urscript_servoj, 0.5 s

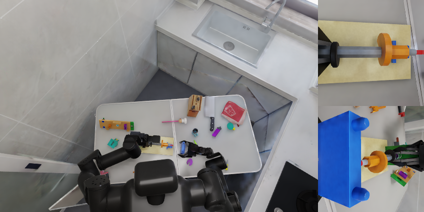R joints 25 -23 -2 -91 5 -18 64, 241 -176 42, 23 84 -48, 96 -27 0, 76. L joints -29 34 -70 -117 -33 60 -71, 295 46 71, -4 -23 -97, -99 17 0, 18. Camera 76 -20 1373, 35 -2 -93, -8 -100 0
servoj([0.4321, -0.4080, -0.0262, -1.5795, 0.0794, -0.3202, 1.1170]) # right
rq_move(73) # right
servoj([-0.5030, 0.6006, -1.2217, -2.0487, -0.5673, 1.0525, -1.2413]) # left
rq_move(212) # left

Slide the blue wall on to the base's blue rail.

servoj([0.3291, -0.3887, 0.0505, -1.5203, 0.1165, -0.3133, 1.1399]) # right
rq_move(101) # right
servoj([-0.5043, 0.6028, -1.2241, -2.0484, -0.5712, 1.0615, -1.2445]) # left
rq_move(247) # left
